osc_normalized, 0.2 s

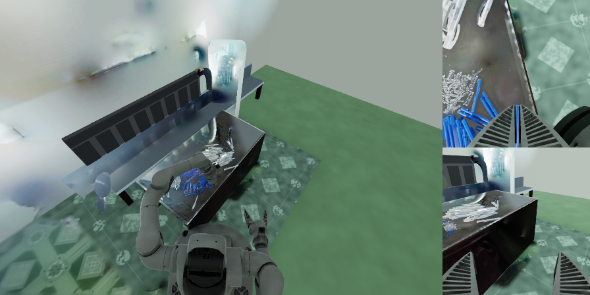R 337 -257 165, 93 1 -38, 1 -100 1, 119. L 578 23 47, 15 -16 -98, -73 -68 0, 5. Camera -119 -40 1316, 64 2 -76, 6 -100 2

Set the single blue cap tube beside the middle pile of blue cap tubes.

[0.000, 0.000, 0.000, 0.000, 0.000, 0.000, -0.98, 0.028, -0.016, -0.039, 0.014, 0.014, 0.174, 1.00]
